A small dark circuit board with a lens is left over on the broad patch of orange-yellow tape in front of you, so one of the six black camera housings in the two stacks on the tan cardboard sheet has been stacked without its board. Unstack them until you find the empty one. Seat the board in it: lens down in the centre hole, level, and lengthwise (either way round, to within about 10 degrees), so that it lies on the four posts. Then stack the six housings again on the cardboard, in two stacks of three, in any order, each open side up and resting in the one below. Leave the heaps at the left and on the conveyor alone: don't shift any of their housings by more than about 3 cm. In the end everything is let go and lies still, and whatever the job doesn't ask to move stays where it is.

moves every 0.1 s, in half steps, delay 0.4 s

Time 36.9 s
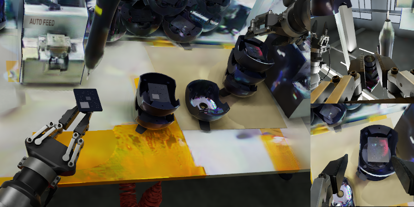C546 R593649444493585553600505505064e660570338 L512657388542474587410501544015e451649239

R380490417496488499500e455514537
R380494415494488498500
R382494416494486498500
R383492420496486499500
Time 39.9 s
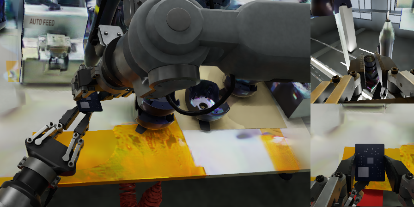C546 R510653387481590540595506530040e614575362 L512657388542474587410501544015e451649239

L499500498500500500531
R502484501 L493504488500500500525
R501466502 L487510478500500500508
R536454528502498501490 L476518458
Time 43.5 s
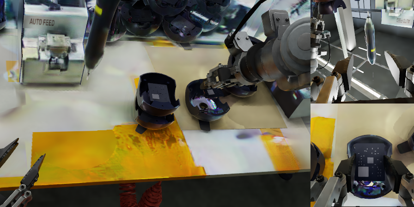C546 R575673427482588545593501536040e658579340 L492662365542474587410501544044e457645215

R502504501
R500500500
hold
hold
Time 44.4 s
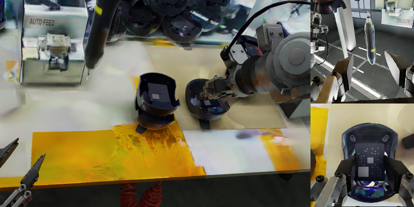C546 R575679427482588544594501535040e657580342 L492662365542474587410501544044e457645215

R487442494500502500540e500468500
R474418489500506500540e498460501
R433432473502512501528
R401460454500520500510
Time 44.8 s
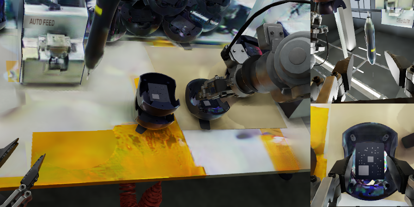C546 R576678427482588544594501535051e657579342 L492662365542474587410501544044e457645215

R380478438498520499500
R385480444498520499500
R415488456498514501500e436522538
R442490470498508501500e456524523
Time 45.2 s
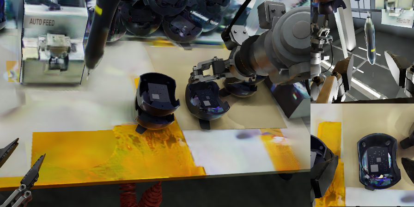C546 R568666423487588546597501526089e654574344 L492662365542474587410501544044e457645215

R475498485498506501500
R486498496
hold
hold
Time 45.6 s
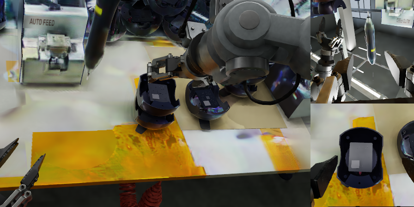C546 R548662413494589545599500512090e639575354 L492662365542474587410501544044e457645215

hold
R501518498
R501534498501500498500
R502554494
R502566494499500496500
R504546495497502497473
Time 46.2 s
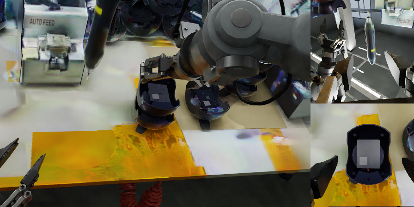C546 R546662412494589546599501512090e637577355 L492662365542474587410501544044e457645215

R501518496498500499473
R501500502500500500481
R502500501500500500488
R502500501500500500488
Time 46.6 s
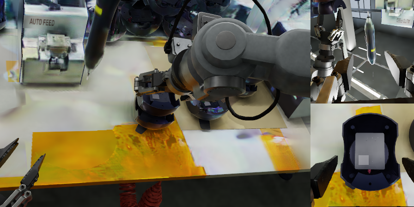C546 R546672412495589546599499511086e635580355 L492662365542474587410501544044e457645215

R502500501500500500488
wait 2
R502478501
R504456501
R521458514504500501490
R542474522
R534492513
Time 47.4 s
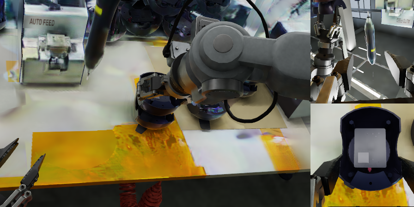C546 R547673411496589545599499511076e636580355 L492662365542474587410501544044e457645215

R507496504
R494500498
hold
hold
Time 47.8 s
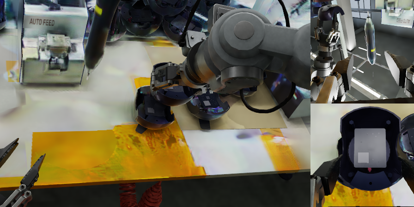C546 R553667414496589546599499511076e640578353 L492662365542474587410501544044e457645215

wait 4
R519498507
R535498516502500501490
R574496533504502499490
R597496539
R599508540502502499490
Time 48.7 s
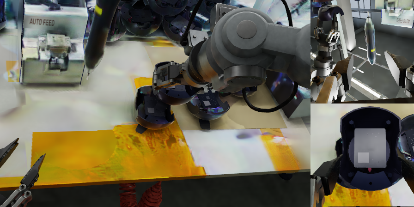C546 R553666414495589546599499511076e642577352 L492662365542474587410501544044e457645215

R583522537e547526463
R545536517e524532480
R516540502
R497522497501500502514
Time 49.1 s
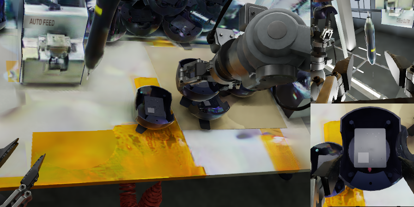C546 R570666422495587548599499512076e651578346 L492662365542474587410501544044e457645215

R502510501502502501513
R502504499500502500511
R501504496
R501504498
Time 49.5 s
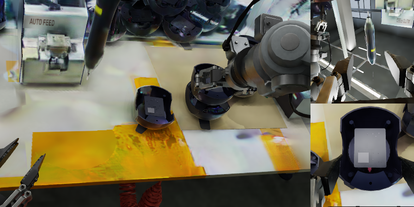C546 R575672424496587549599499511076e655581343 L492662365542474587410501544044e457645215

hold
hold
hold
hold
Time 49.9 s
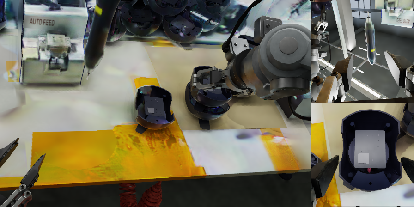C546 R575672425496587549599499511088e655581343 L492662365542474587410501544044e457645215

R502482501
R502464501
R484428500
R469406492
R426440474
R394488456503500503500
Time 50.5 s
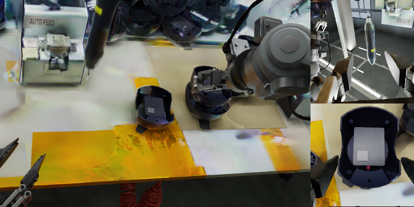C546 R576670424496587548599498510088e654580344 L492662365542474587410501544044e457645215

R383538441e432546544
R394558446501498502500e429558539
R423556456
R448540469
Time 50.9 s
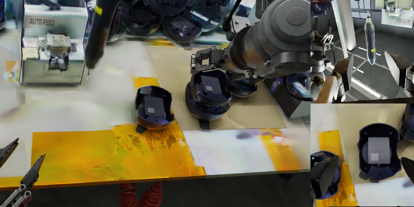C546 R567659421497587549600499509088e652578346 L492662365542474587410501544044e457645215

R480518490
R495508496
R503500503
hold
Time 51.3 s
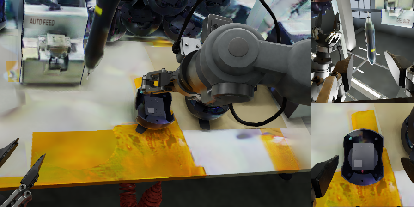C546 R548668411495587550600500509088e639586353 L492662365542474587410501544044e457645215

hold
R501518502501502498500
R503536503
R503558497
R502568499500502500500
R501546496498502499475
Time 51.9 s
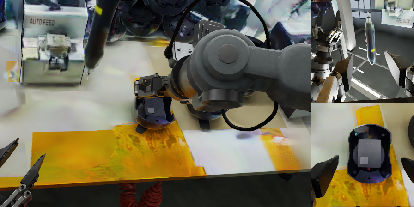C546 R546671410495586550600500509088e637587354 L492662365542474587410501544044e457645215

R501518496498502499475
R499500502500500500483
R498500501500500500488
R498498501500500500488
